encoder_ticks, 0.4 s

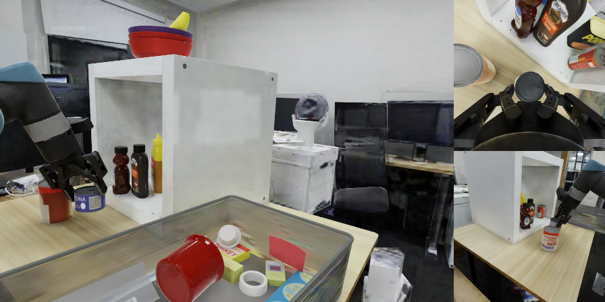R joints -192 -91 138 -160 -91 -43, 469 31 97, 39 -11 -92, 46 -84 29, 69. Camera 140 -600 330, 80 57 -18, 58 -81 4
-137,1010,3613,228,1008,1555,69

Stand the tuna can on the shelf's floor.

-213,1126,3471,256,1064,1424,29
